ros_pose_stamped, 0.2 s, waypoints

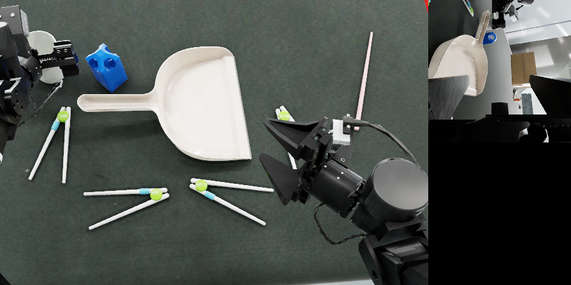R 448 -72 169, 69 70 -19, 27 0 96, 85. L 684 309 70, 75 6 -66, -8 100 0, 85. Camera 264 18 707, 33 -3 -94, -8 -100 0
right_pose: {position: {x: 0.4478, y: -0.0719, z: 0.1690}, orientation: {x: 0.358, y: 0.683, z: 0.610, w: 0.183}}
right_gripper: {position: 0.0852}
left_pose: {position: {x: 0.6842, y: 0.3089, z: 0.0698}, orientation: {x: -0.037, y: 0.911, z: 0.018, w: 0.410}}
left_gripper: {position: 0.0852}

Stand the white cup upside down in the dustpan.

right_pose: {position: {x: 0.4477, y: -0.0718, z: 0.1690}, orientation: {x: 0.358, y: 0.683, z: 0.610, w: 0.183}}
left_pose: {position: {x: 0.6843, y: 0.3069, z: 0.0653}, orientation: {x: -0.036, y: 0.913, z: 0.017, w: 0.406}}
